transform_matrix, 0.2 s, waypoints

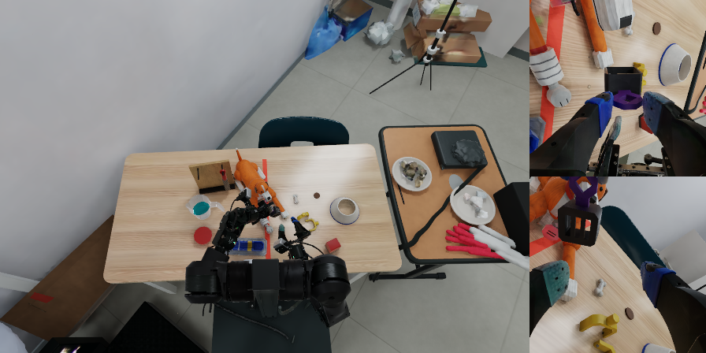R 269 -81 121, 96 26 0, 18 -66 73, 57. L 310 -11 147, 41 -57 -72, 18 -72 67, 24. Camera -122 -6 1276, 46 1 -89, -2 -100 -1
right matrix: -0.192 0.181 0.965 0.269 0.706 -0.657 0.264 -0.081 0.681 0.732 -0.001 0.121; gripper: 0.057
left matrix: 0.894 0.183 0.408 0.310 0.405 -0.718 -0.566 -0.011 0.189 0.672 -0.716 0.147; gripper: 0.024

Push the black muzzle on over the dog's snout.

right matrix: -0.199 0.185 0.962 0.271 0.706 -0.654 0.272 -0.081 0.680 0.733 -0.001 0.122; gripper: 0.058
left matrix: 0.888 0.178 0.424 0.316 0.419 -0.692 -0.587 -0.022 0.189 0.699 -0.689 0.148; gripper: 0.000
